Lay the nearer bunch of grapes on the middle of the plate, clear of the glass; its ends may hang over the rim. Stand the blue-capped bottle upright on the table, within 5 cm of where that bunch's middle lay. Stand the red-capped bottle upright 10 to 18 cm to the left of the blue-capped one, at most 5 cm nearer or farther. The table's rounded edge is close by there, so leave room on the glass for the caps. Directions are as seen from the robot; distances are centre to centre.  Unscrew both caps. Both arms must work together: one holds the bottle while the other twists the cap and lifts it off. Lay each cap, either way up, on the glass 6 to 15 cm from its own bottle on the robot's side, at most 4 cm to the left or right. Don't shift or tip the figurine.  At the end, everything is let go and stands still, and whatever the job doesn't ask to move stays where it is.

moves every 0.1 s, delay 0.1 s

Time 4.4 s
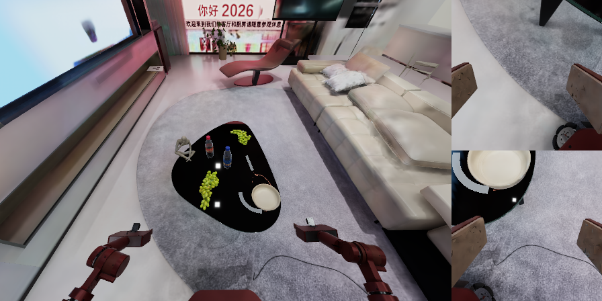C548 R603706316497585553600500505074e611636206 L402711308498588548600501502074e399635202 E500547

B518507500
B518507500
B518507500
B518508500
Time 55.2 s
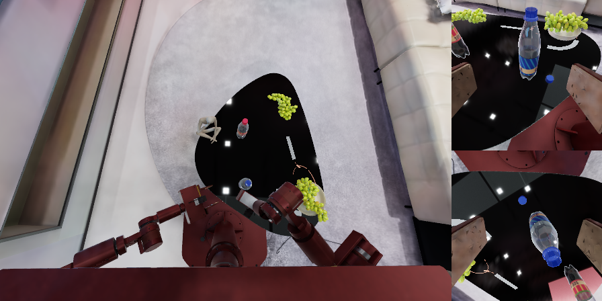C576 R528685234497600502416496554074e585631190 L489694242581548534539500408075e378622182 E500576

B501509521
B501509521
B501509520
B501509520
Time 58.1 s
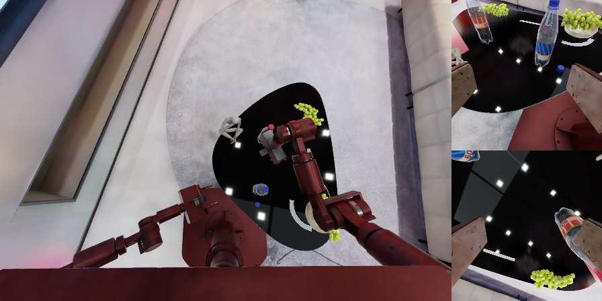C575 R557692303512599504464501593074e577627235 L487693248582548532537500407075e375622191 E500576

R515484561499519505500e493474555
R506482550499515506500e494473548
R499483539499512507500e495475538
R496487527499508506500e496480527
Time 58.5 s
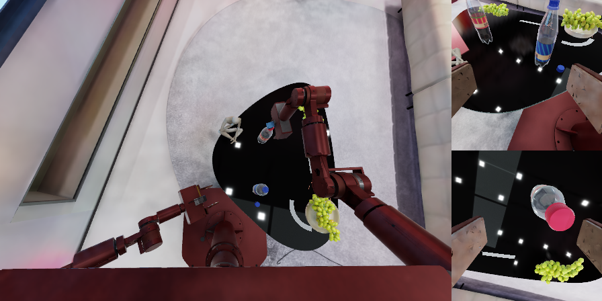C575 R563686327505600500490500600074e574617256 L487693248582548532537500407075e375622191 E500576

R496491515500504503500e498488515
R498496505e499496505
hold
hold
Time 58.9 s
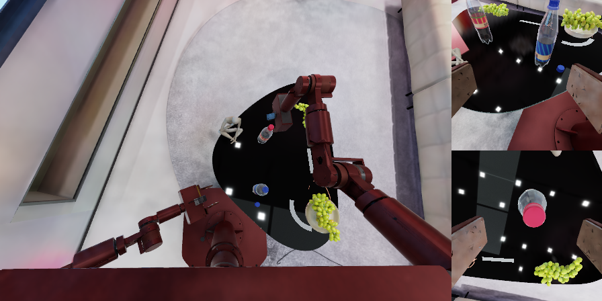C575 R561682333501600500496500600074e573612262 L487693248582548532537500407075e375622191 E500576

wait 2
R501506501500500500489
R501511502500500500489
R501513502
R501513502
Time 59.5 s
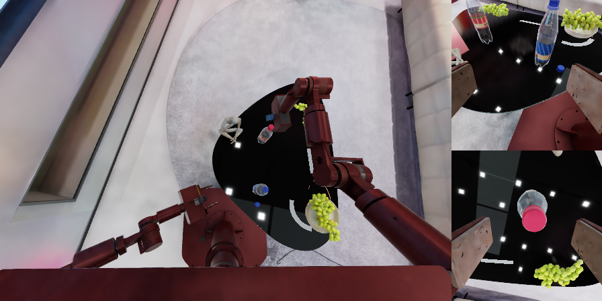C575 R561686333501600499495501600065e573612263 L487693248582548532537500407075e375622191 E500576

R501513502
R501513502499499500500
R501511501
R501511501500500500488
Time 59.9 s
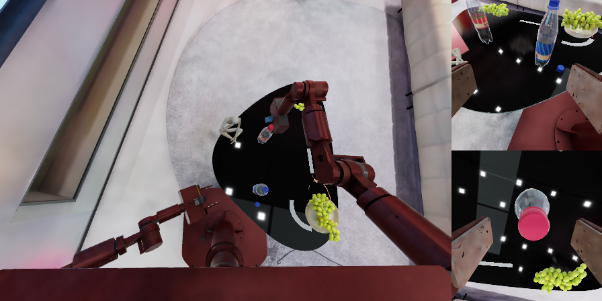C575 R562692333501600499495502600064e574611264 L487693248582548532537500407075e375622191 E500576

R500512501500500500488
R500509500
R500504500501500500491
R500503500500500500491
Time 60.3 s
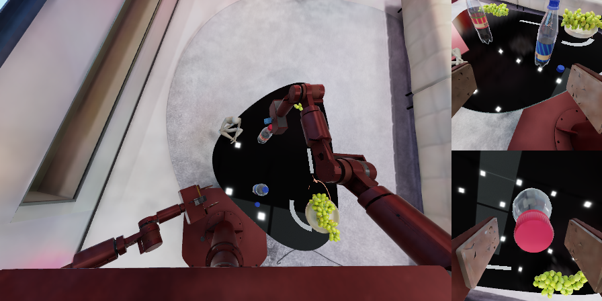C575 R562696333501600499495501600050e575611265 L487693248582548532537500407075e375622191 E500576

R500502500500500500460
R500500501500500500460
R500500500500500500471
R500500501500500500471
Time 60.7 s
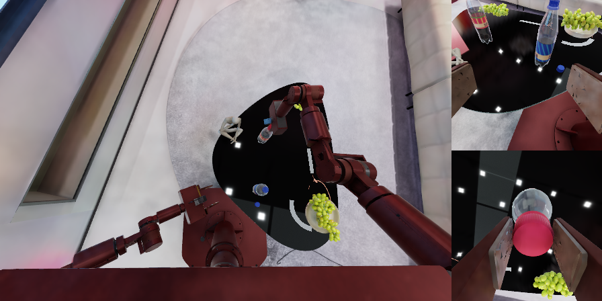C575 R562697333501600499494501600029e575611265 L487693248582548532537500407075e375622191 E500576

R500500500500500500472
R500488501
R500478500
R494478488500508500490
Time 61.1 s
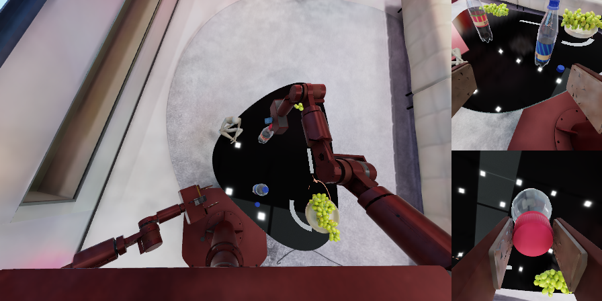C575 R563694334501600499496501600029e574612264 L487693248582548532537500407075e375622191 E500576

R487481478500516500490
R485482475500518500490
R484483474500517501490
R491491485500509501490
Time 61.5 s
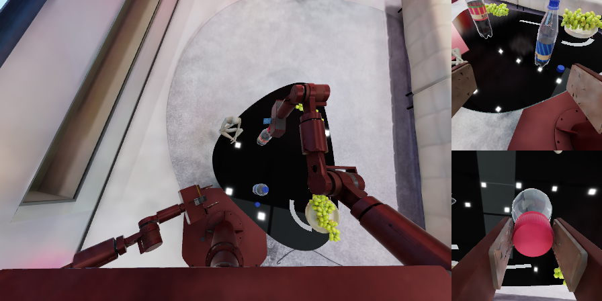C575 R557685325501600499518501598029e569615256 L487693248582548532537500407075e375622191 E500576

R497499495
hold
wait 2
R499501497500501499490e500501498
R496505489500503498490e500505491
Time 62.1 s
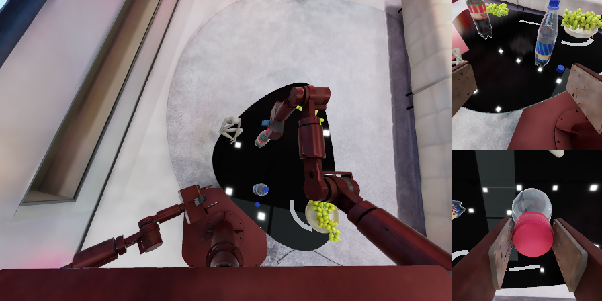C575 R555683323500600499523501597029e567617252 L487693248582548532537500407075e375622191 E500576

R491509479500505497490e500510482
R485511469501507497490e500513473
R478513459501508497490e500516465
R472514450501509498490e500515460
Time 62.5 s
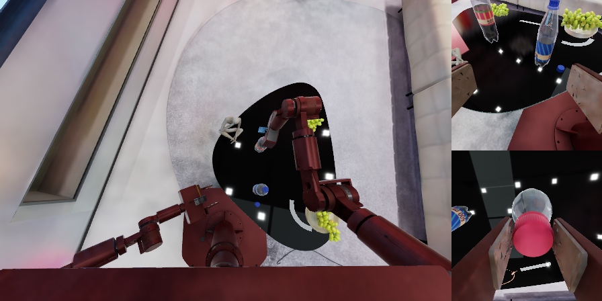C575 R551687312505600500533498594029e567621244 L487693248582548532537500407075e375622191 E500576

R467513442501508499490e500514456
R463510437500507501490e501512456
R461506435499506502490e502509457
R463504436499505502490e502506460
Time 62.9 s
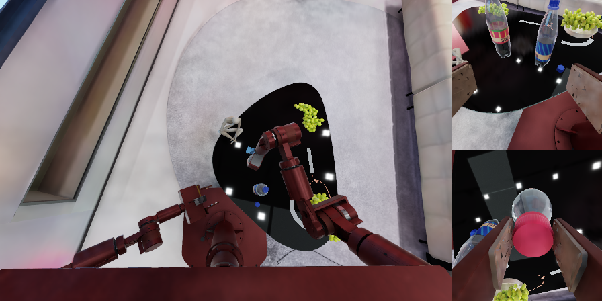C575 R536691288505600501546497589029e567627226 L487693248582548532537500407075e375622191 E500576

R468501443499504503490e502504465
R475499455499502503490e502502474
R485499472499501502490e501501485
R495500490e500500495
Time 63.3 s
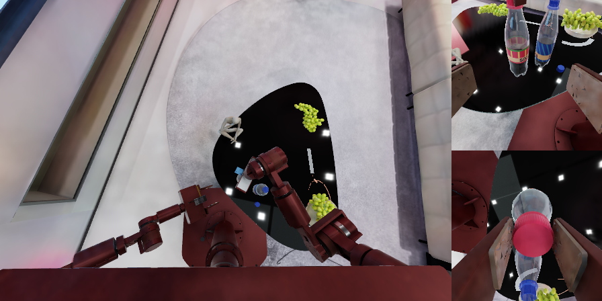C575 R523691266501600500550499586029e568628213 L487693248582548532537500407075e375622191 E500576

hold
hold
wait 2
L503503502e504502502
L511512507e513507508
